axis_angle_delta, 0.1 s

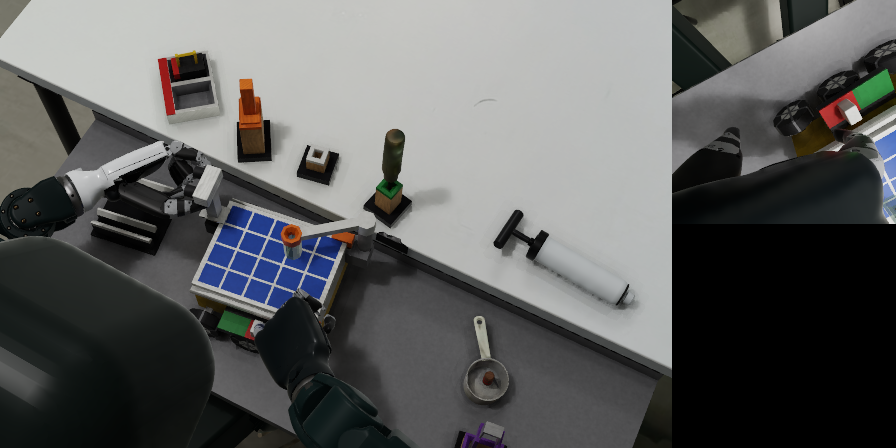R 329 9 39, 8 9 -99, 40 91 12, 78, tips -22 81 171, -23 177 185, -35 84 132, -58 91 125, -76 101 110. L 448 201 99, 16 -98 9, 99 16 -2, 14, tips 35 87 176, 44 139 192, 45 88 133, 67 94 123, 84 103 107. Camera 14 -225 1214, 38 21 -90, 49 -87 0

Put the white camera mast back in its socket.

right position: 0.0 0.0 0.0; rotation: 0.20 0.92 -0.32 0.1; gripper: 8.2; thumb: 0.0 0.1 0.0; index: 0.0 -0.1 0.0
left position: -0.1 -0.1 -0.8; rotation: 0.78 0.54 -0.32 0.9; gripper: 0.0; thumb: 0.0 0.0 0.0; index: 0.0 0.0 0.0; middle: 0.0 0.0 0.0
